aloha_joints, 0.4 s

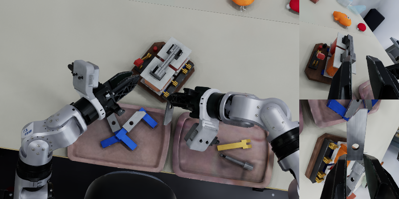R joints -81 -67 68 6 -26 -48 19, 295 -40 103, 17 71 -68, -7 70 71, 20. L joints -28 22 10 -31 -88 60 28, 318 52 147, 75 -63 -22, -40 -69 61, 19. Camera 84 -18 916, 24 3 -97, 14 -99 0
[-0.487, 0.381, 0.172, -0.534, -1.528, 1.042, 0.493, 0.23, -1.407, -1.163, 1.193, 0.112, -0.452, -0.837, 0.338, 0.24]

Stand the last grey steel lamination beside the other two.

[-0.488, 0.381, 0.172, -0.534, -1.529, 1.041, 0.493, 0.24, -1.466, -1.003, 1.138, 0.195, -0.317, -0.616, 0.510, 0.00]
